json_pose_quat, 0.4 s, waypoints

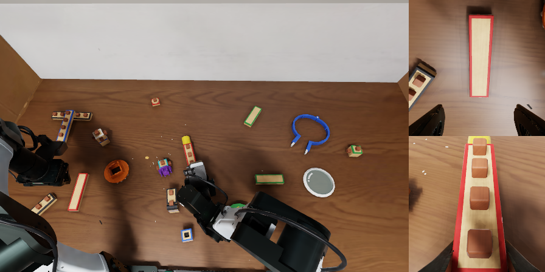R 314 62 18, 83 25 -50, 28 -96 -2, 31. L 247 457 122, 0 0 -100, 3 -100 0, 53. Camera 54 4 754, 49 3 -87, 3 -100 -2
{"right": {"position": [0.314, 0.062, 0.018], "rotation": [0.080, -0.859, -0.119, -0.492], "gripper": 0.031}, "left": {"position": [0.247, 0.457, 0.122], "rotation": [0.000, 1.000, 0.013, -0.001], "gripper": 0.053}}

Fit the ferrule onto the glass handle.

{"right": {"position": [0.312, 0.059, 0.015], "rotation": [0.074, -0.862, -0.124, -0.486], "gripper": 0.000}, "left": {"position": [0.246, 0.457, 0.122], "rotation": [0.000, 1.000, 0.012, -0.001], "gripper": 0.055}}
